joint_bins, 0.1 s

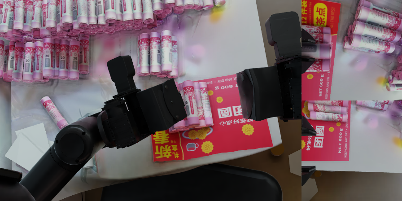R joints -42 -75 75 -120 -115 37 -36, 328 -236 130, 22 24 -95, 19 -96 -20, 50. L joints 5 18 -41 -113 82 26 66, 323 -24 74, 43 -27 -86, 19 -91 37, 24. Camera 141 -197 852, 22 28 -94, 6 -96 -27

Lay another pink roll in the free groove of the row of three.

128 128 128 128 128 128 128 121 125 130 124 129 131 124 129 87
